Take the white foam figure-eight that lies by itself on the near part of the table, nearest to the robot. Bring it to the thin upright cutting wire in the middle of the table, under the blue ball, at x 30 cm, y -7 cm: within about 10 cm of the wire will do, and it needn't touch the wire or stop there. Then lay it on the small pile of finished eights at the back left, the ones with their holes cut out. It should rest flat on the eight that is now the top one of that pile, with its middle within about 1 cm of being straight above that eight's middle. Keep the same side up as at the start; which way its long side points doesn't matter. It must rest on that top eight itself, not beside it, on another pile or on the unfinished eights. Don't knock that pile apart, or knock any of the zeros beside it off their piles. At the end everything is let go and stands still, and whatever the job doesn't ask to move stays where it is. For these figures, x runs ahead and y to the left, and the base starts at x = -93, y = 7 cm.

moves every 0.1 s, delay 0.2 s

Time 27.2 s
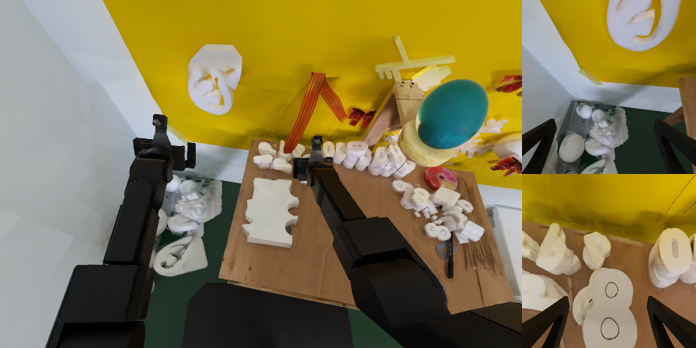C560 R539667359496568573600501504076e561605254 L436632351491554584599515501099e430606233

R500475474
R500472466
R500471460503500500500e513507452
R501476459e514504455
R499481463503498501500
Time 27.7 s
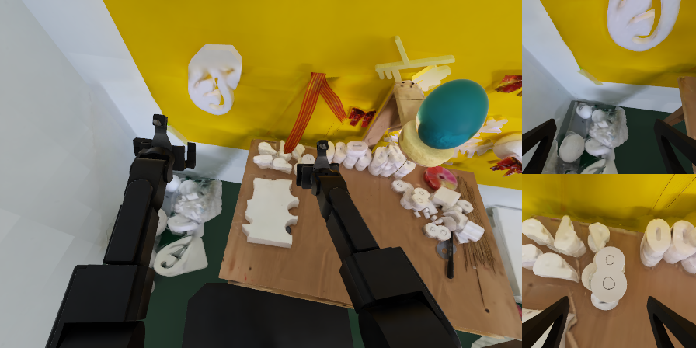C560 R540659344498569572600500502076e564608239 L436632351491554584599515501099e430606233

R498486475
R498490483
R498494492
R499495496
R499498496
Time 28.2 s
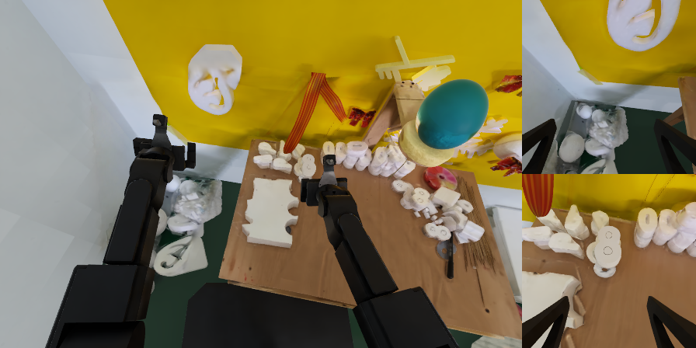C560 R541654333497567574600501504076e568609226 L436632351491554584599515501099e430606233

R499499496
R499500496
R500500496
R500500497
hold
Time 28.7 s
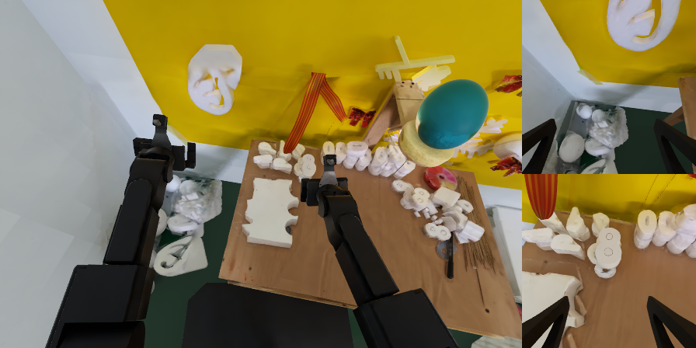C560 R540653333497567574600501504076e568609225 L436632351491554584599515501099e430606233

hold
hold
hold
hold
hold
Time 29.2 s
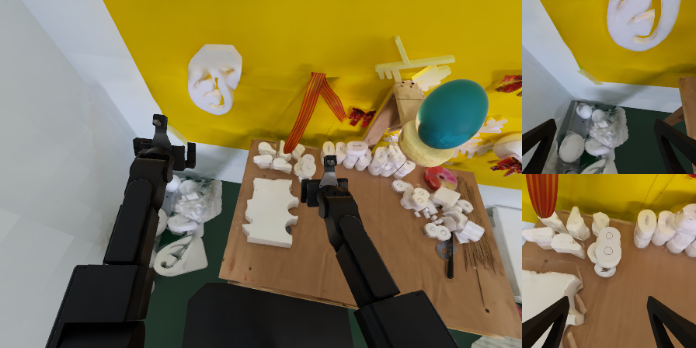C560 R541653333496567574600501504076e568609225 L436632351491554584599515501099e430606233

hold
hold
hold
hold
hold
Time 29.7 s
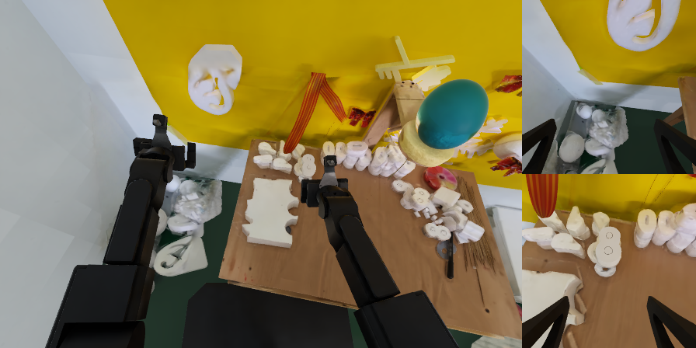C560 R540653333496567574600501504076e568609225 L436632351491554584599515501099e430606233

hold
hold
hold
hold
hold
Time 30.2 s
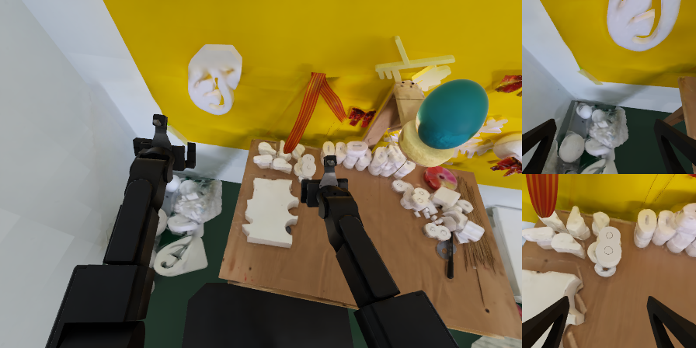C560 R540653333496567574600501504076e568609225 L436632351491554584599515501099e430606233

done
